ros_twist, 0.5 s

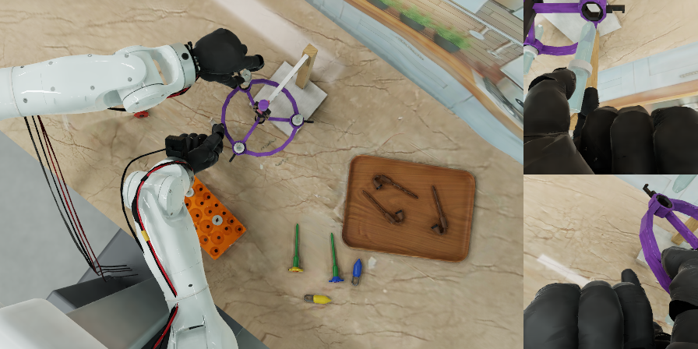R 478 90 106, 100 2 -5, 5 -21 98, 32, tips -32 -113 188, -12 -159 201, -24 -119 109, -11 -114 98, 0 -120 88. L 586 86 217, 4 -44 -90, 100 0 4, 12, tips -33 141 198, -28 154 190, -32 128 106, -16 126 95, -5 130 83. Camera 352 -123 1292, 9 6 -99, 61 -79 0

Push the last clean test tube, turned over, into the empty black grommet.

right_twist: {linear: {x: 0.013, y: 0.001, z: -0.001}, angular: {x: 0.01, y: 0.00, z: 0.00}}
right_gripper: {position: 0.034}
right_thumb: {thumb_x: 0.000, thumb_y: 0.000, thumb_z: 0.000}
right_index: {index_x: 0.000, index_y: 0.000, index_z: 0.000}
right_middle: {middle_x: 0.000, middle_y: 0.000, middle_z: 0.000}
right_ring: {ring_x: 0.000, ring_y: 0.000, ring_z: 0.000}
right_little: {little_x: 0.000, little_y: 0.000, little_z: 0.000}
left_twist: {linear: {x: 0.000, y: 0.000, z: 0.000}, angular: {x: 0.00, y: 0.00, z: 0.00}}
left_gripper: {position: 0.000}
left_thumb: {thumb_x: 0.000, thumb_y: 0.000, thumb_z: 0.000}
left_index: {index_x: 0.000, index_y: 0.000, index_z: 0.000}
left_middle: {middle_x: 0.000, middle_y: 0.000, middle_z: 0.000}
left_ring: {ring_x: 0.000, ring_y: 0.000, ring_z: 0.000}
left_little: {little_x: 0.000, little_y: 0.000, little_z: 0.000}
